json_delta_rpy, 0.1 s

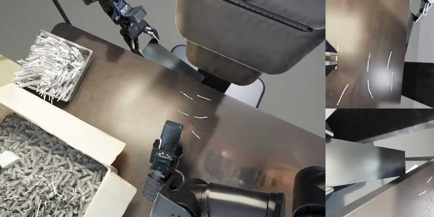R -103 -257 -54, 16 74 -65, 98 -21 1, 76. L 175 -37 31, -65 -8 -75, -13 99 1, 8. Camera 305 -7 849, -24 -11 -96, -44 90 0

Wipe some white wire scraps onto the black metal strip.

{"right": {"position": {"x": -0.2, "y": 3.6, "z": 0.7}, "rotation": {"roll": 0.2, "pitch": 0.0, "yaw": -0.3}, "grip": 0.32}, "left": {"grip": 0.07}}
